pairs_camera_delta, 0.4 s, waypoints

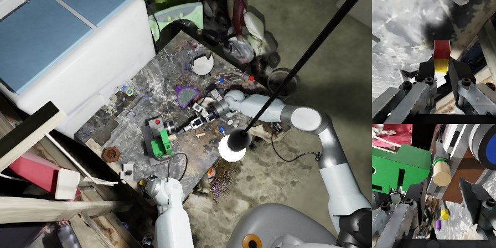R -27 37 1054, -86 51 -9, -8 3 100, 37. L -185 263 1021, -43 12 89, -38 87 -30, 16. Camera 1099, 0 -33 -94

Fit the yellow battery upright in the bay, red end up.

R: position x=+0 y=+0 z=+0 grip=+1 | L: position x=+2 y=-20 z=-57 rotation rx=+0.0 ry=+0.1 rz=+0.2 grip=-16
